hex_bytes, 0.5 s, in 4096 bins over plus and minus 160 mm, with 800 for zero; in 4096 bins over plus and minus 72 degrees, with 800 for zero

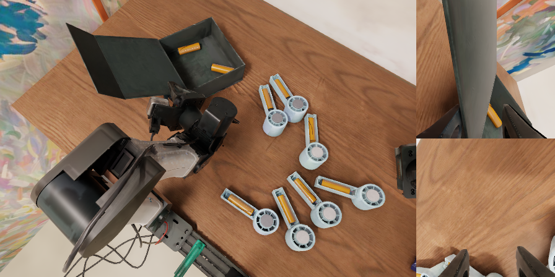R 416 550 145, 28 82 50, 17 47 -87, 38. L -99 577 327, -55 16 82, 41 -80 44, 31. Camera 704, -1 94 33, 100 1 0

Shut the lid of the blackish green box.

8008008008008008009876F9B0D7A77DE7FAC51B41
